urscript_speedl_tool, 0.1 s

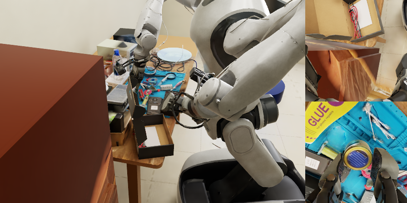R -89 705 1232, -24 96 -10, -40 0 92, 43. L 92 525 747, -32 64 70, 87 50 -6, 120. Camera 786, 0 54 84, 100 0 0

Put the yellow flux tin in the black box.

speedl(in_tool([-0.051, -0.070, -0.022, 0.17, -0.01, -0.62]), a=5) # right
rq_move(202) # right
speedl(in_tool([0.000, 0.000, 0.000, 0.00, 0.00, 0.00]), a=5) # left
rq_move(0) # left
